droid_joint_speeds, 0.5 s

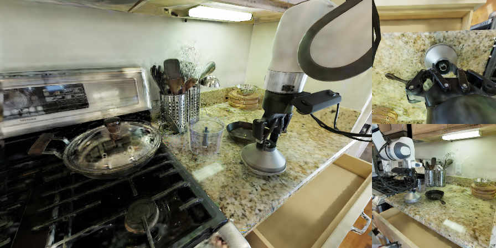R joints 4 1 9 -149 0 150 13, 426 102 85, -1 0 -100, 0 100 0, 56. Camera 202 502 355, 78 -42 -46, -47 -88 -1

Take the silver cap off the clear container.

[0.01, 0.00, -0.01, 0.00, 0.00, 0.00, 0.00, 0.82]
